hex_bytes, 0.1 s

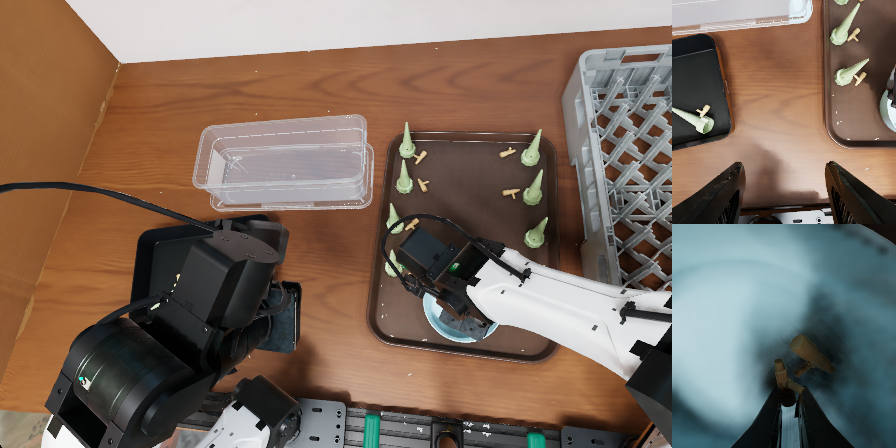R 87 729 155, 16 98 13, 49 -19 85, 8. L -170 504 128, 8 87 49, 99 0 -16, 43. Camera 754, -18 91 39, 98 19 0

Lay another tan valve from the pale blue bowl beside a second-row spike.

83F80877A8018367F1F9680080080080080080087F
